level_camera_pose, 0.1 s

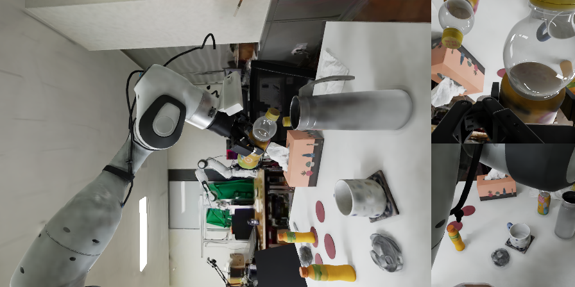R 580 81 -154, 56 78 28, -45 0 89, 64. Camera 386, 97 -7 -25, 7 100 0
R645520212556578528455500589064

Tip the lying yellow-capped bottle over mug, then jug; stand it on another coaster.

R644520212556577530455499589023
